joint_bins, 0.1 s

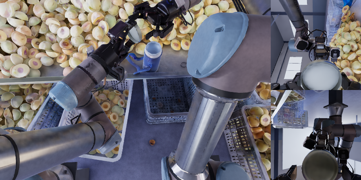R joints 83 -56 67 -12 -44 -179, 479 -37 345, -60 80 0, -80 -60 0, 88. L joints 34 -79 139 -240 -74 -89, 467 -24 345, 77 -64 -1, 0 1 -100, 79. Camera 75 -2 760, 40 -4 -92, -5 -100 3

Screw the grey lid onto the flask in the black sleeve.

128 128 128 128 128 128 255 128 128 128 128 128 128 112
